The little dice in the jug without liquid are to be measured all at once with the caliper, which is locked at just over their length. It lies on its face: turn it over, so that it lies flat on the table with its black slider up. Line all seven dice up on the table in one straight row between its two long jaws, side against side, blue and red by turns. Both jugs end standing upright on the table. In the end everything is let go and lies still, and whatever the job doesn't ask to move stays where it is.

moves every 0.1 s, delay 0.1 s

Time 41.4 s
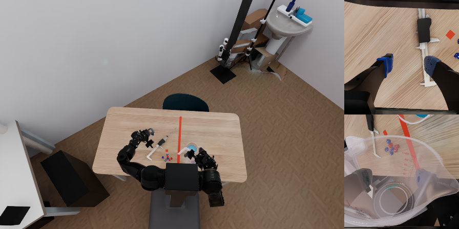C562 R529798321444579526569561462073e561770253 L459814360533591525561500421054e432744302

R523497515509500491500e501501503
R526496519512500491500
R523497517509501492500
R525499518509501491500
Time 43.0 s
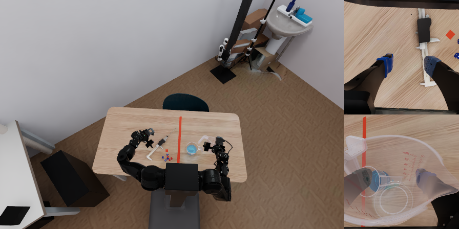C562 R568798347483574565595531490073e571769261 L459814360533591525561500421054e432744302

R528507525512500489500
R521507517507501492500
R516512517507500493500
R517517523511499491500
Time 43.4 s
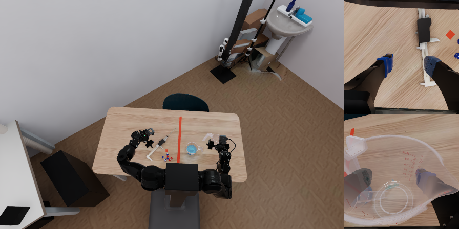C562 R577801355492565575598519494073e572769265 L459814360533591525561500421054e432744302

R513517516506500494500
R507518515506500495500
R506523520510500493500
R504526515506500495500
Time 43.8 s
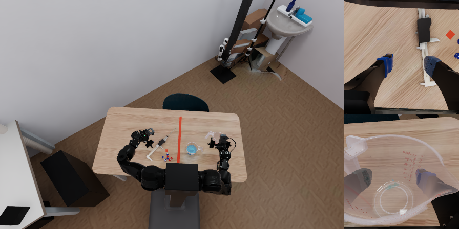C562 R583809361499557582600507496073e571770271 L459814360533591525561500421054e432744302

R502525515505500496500
R502521517507500496500
R501521514505500497500
R499512511503500498500
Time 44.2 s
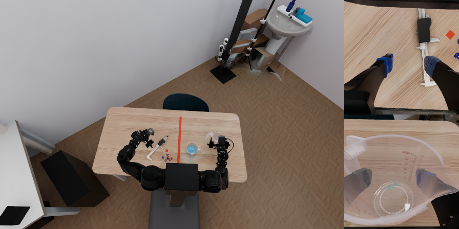C562 R585818365502552585600501497073e570770278 L459814360533591525561500421054e432744302

R498509509
R498509507503500500500
R497511505
R497507505
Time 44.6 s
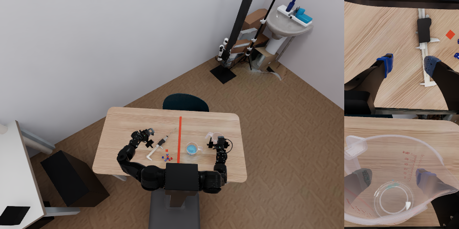C562 R586824367503550587600500496073e568770285 L459814360533591525561500421054e432744302

R496504506
R497504505
R496507504
R496506504
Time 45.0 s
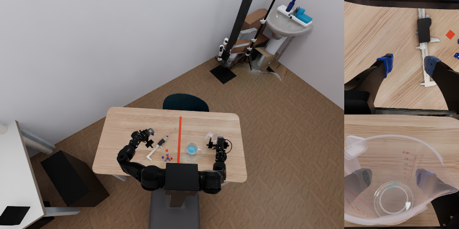C562 R586827367503550587600500496073e567769289 L459814360533591525561500421054e432744302

R496505505
R496502505
R496499505
R496498504
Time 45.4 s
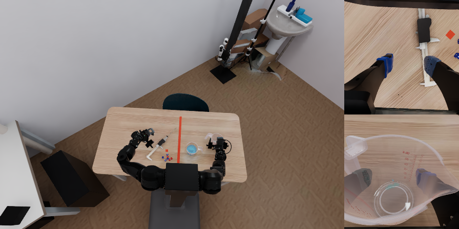C562 R586828368503550587600500496073e567768293 L459814360533591525561500421054e432744302

R496499503
R496499503
R496498503
R497499502
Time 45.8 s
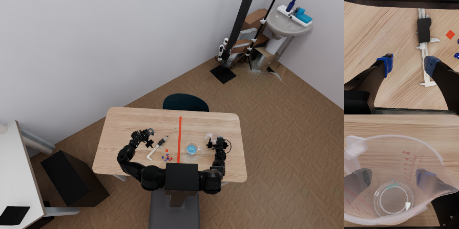C562 R585828368503549587600500496073e567768293 L459814360533591525561500421054e432744302

hold
hold
hold
hold
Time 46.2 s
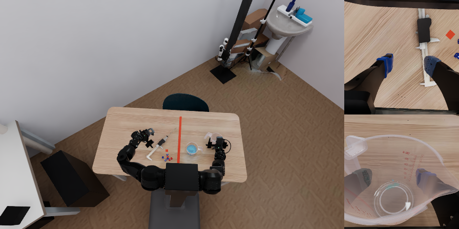C562 R585828368503549587600500497073e566768293 L459814360533591525561500421054e432744302

hold
R500500499500500499514
R500501499
R500502498500500500518
R501503497499500500511
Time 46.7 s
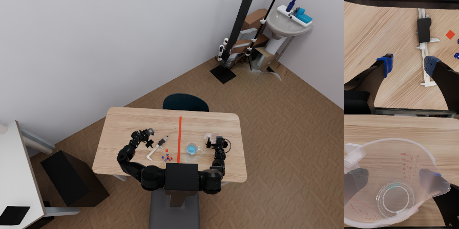C562 R585827369502548588600500497087e566768293 L459814360533591525561500421054e431744302

R501502494499500500506 L508503488500499500479
R501501490 L517506476500498500479
R501502489 L517508473498501498489
R505504486 L515510470498500499500
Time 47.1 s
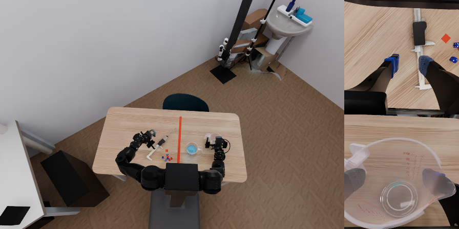C562 R583827368501548588600501499095e566769290 L464814355534590527562501421034e430744298

R506503486 L515510469
R506502489 L516509471
R506502486 L515510471498500499500
R505499484 L517509471
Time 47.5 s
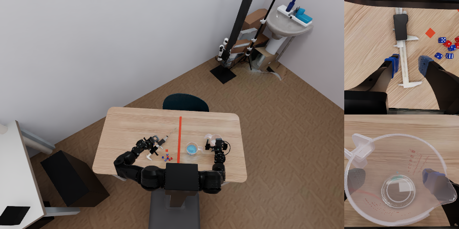C562 R583827365501548588600501499095e567770286 L468817347533590529564501423034e428744294

R505500484 L517508472498500499500
R506499479 L517509471
R507496475 L518509470500499499500
R507497477 L517508472e501508486
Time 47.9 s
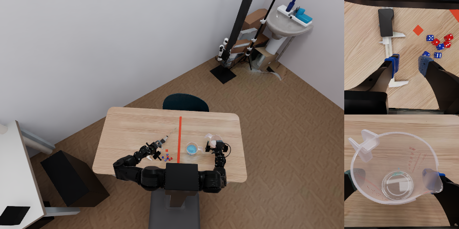C562 R583825359501547588600501498095e568771276 L475819337532589531566502425034e427745290

R509494473 L516509471498500499500e502509486
R512488469 L519510469499498499500
R512491473 L520509470497500498500
R511492471498500498500 L514513479497501498500
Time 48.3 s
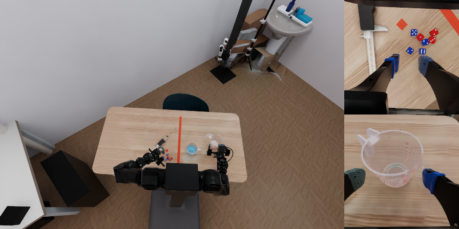C562 R585821350501548588600501498095e570769265 L480823326532590530567501426034e428748286

R509489471 L508516490
R510489472 L506517491
R508492475497500498500 L504510493
R507493480 L503503496e503505494
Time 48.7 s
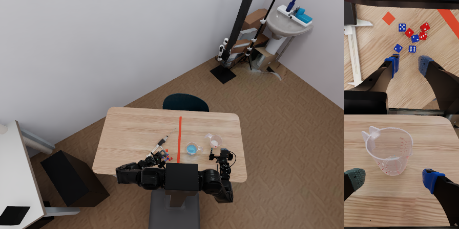C562 R586817342501547588600501498095e572767257 L482827324533589530567500426034e429750286

R506494483 L501501498e502504494
R505496486 L502501497
R505496489 L502502496
R504497491 L502501498
